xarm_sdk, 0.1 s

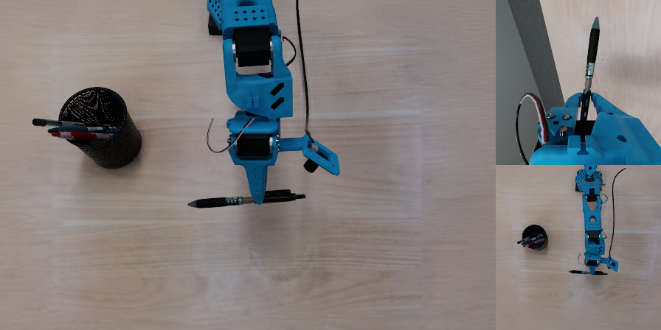R 350 50 138, 67 10 -74, -75 9 -66, 9. Camera 466 47 538, -36 -3 -93, -6 100 0
arm.set_servo_cartesian([349.8, 49.9, 137.9, -138.2, 7.7, -90.1])
arm.set_gripper_position(70)

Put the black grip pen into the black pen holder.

arm.set_servo_cartesian([350.9, -3.8, 185.1, -135.4, 16.3, -104.1])
arm.set_gripper_position(0)
